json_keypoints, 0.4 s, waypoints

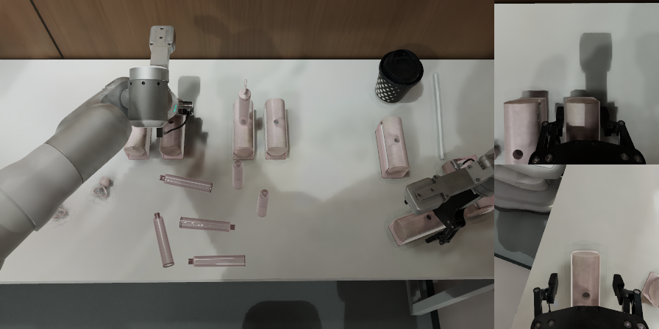R 412 -322 85, -13 32 -94, 93 36 -1, 69. L 648 146 50, 45 1 -89, 1 -100 -1, 46. Camera 146 3 872, 42 -1 -91, 1 -100 2
{"right": {"points": [427.6, -360.3, 197.6, 370.0, -337.9, 85.4, 453.5, -305.8, 84.6]}, "left": {"points": [593.2, 144.2, 156.6, 648.2, 112.7, 49.5, 647.2, 178.4, 49.9]}}

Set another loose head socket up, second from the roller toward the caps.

{"right": {"points": [428.2, -360.2, 199.8, 370.9, -338.0, 87.3, 454.9, -305.6, 87.0]}, "left": {"points": [593.3, 144.7, 155.7, 648.0, 132.6, 48.8, 647.6, 159.2, 48.8]}}
